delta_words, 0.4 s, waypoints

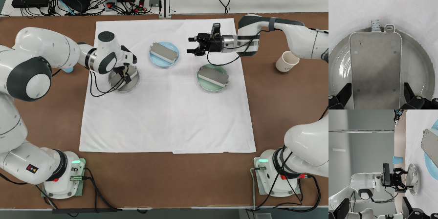R 110 829 671, -100 1 -3, 1 100 0, 88. L -256 1012 588, 0 100 0, 70 0 -72, 89. Camera 1033, -1 93 36, 100 1 0

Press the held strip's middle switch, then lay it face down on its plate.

R right 0 tipaway 0 open 1 L left 2 up 36 tipaway 0
